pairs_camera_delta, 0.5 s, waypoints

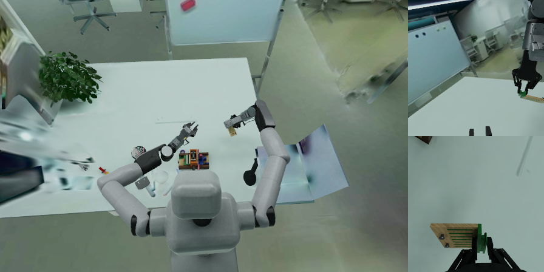R 174 -77 1454, -42 25 87, -40 -91 7, 15. L -54 -66 1343, 56 -62 55, 73 68 1, 19. Camera 1345, 0 -52 -86

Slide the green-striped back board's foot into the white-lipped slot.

R: position x=-53 y=-29 z=-45 rotation rx=-9.5 ry=-13.8 rz=+27.4 grip=-15 | L: position x=+0 y=+0 z=+0 grip=-1
